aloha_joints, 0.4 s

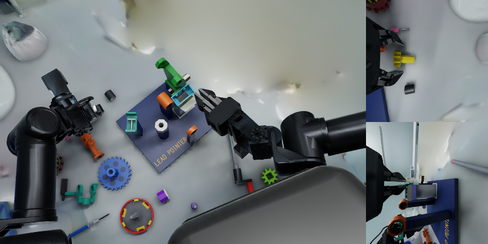R joints -33 -53 91 -114 126 10 48, 394 -100 148, 86 30 -41, -34 94 0, 11. L joints -29 20 -25 -63 76 61 48, 492 226 23, 24 2 -97, 18 -98 2, 68. Camera 164 42 907, 23 -9 -97, -36 -93 0
[-0.515, 0.357, -0.432, -1.107, 1.332, 1.059, 0.830, 0.64, -0.568, -0.931, 1.588, -1.989, 2.203, 0.171, 0.846, 0.10]

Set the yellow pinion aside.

[-0.514, 0.357, -0.430, -1.106, 1.333, 1.057, 0.829, 0.19, -0.568, -0.931, 1.588, -1.989, 2.203, 0.171, 0.846, 0.09]
